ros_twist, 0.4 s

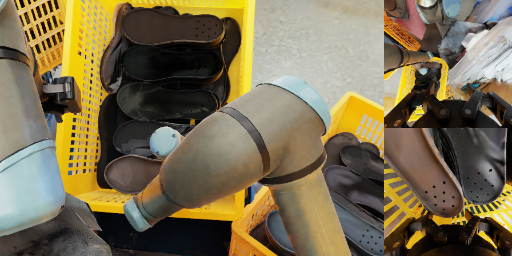R 596 -139 373, 27 -41 -87, 72 -51 46, 88. L 276 163 1034, 43 18 -88, -10 98 15, 88. Camera -107 -24 1457, 63 -5 -78, -8 -100 0

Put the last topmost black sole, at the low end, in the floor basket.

right_twist: {linear: {x: 0.079, y: 0.018, z: 0.060}, angular: {x: -0.10, y: -0.13, z: 0.39}}
right_gripper: {position: 0.088}
left_twist: {linear: {x: 0.000, y: 0.000, z: 0.000}, angular: {x: 0.00, y: 0.00, z: 0.00}}
left_gripper: {position: 0.088}
